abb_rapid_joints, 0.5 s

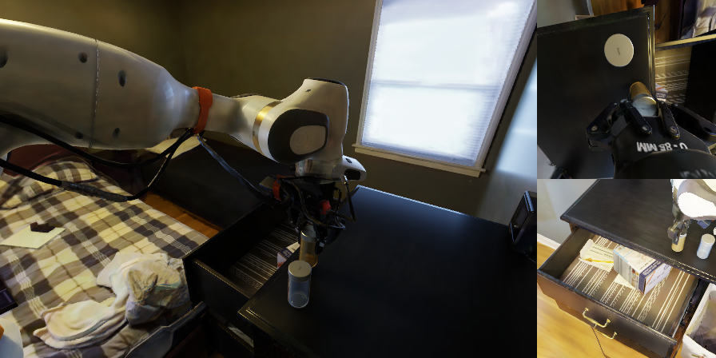R joints -17 0 -2 -106 0 107 -11, 530 -187 72, -3 1 -100, 16 99 0, 44. Camera 108 -401 464, 71 55 -44, 61 -79 -1
MoveAbsJ [-17.4,0.4,-2.0,-106.4,0.0,106.8,-11.1], vmax, fine, tool0;
g_MoveTo 44.3;

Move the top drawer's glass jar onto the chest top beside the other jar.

MoveAbsJ [-17.5,-1.8,-2.2,-111.9,0.0,112.0,-11.8], vmax, fine, tool0;
g_MoveTo 3.6;
